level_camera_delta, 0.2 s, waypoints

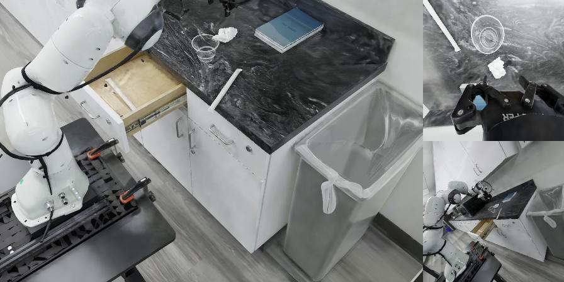R 27 858 1351, 8 99 15, -65 -6 75, 87. Camera 1008, 0 76 65, 100 0 0

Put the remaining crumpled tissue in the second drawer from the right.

R514525511497500499501
